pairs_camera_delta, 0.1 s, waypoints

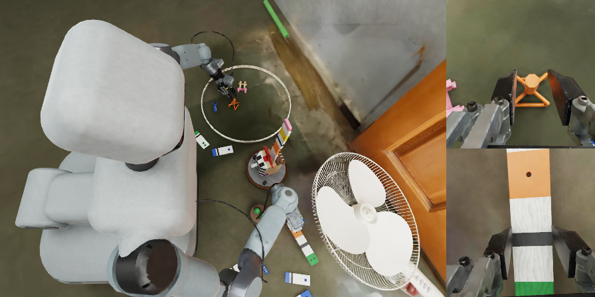R 314 340 1185, 28 50 82, -87 48 0, 40. L 60 -286 1413, 57 61 55, -53 78 -32, 31. Camera 1290, 0 -38 -93

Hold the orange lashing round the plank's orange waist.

R: position x=+1 y=+0 z=+0 rotation rx=+0.2 ry=+0.2 rz=+0.1 grip=-40 | L: position x=+1 y=+5 z=+11 rotation rx=+0.6 ry=-0.1 rz=+0.0 grip=+1
